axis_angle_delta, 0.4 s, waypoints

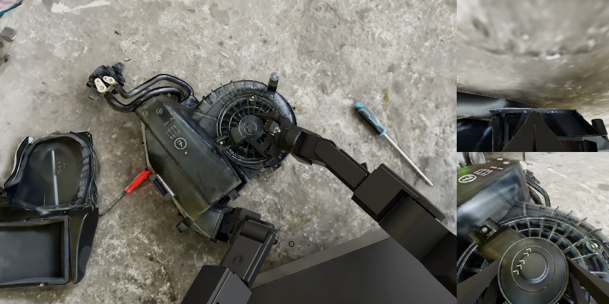R 560 61 126, 64 65 -41, 72 -70 0, 67. L 346 204 41, 34 40 -85, -77 64 -1, 0. Camera 373 196 1465, 11 -4 -99, -34 -94 0

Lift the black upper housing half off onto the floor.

right position: 0.6 0.2 0.8; rotation: 0.76 -0.65 -0.09 1.4; gripper: 2.6
left position: -0.1 0.1 -0.2; rotation: 0.76 0.64 -0.12 0.6
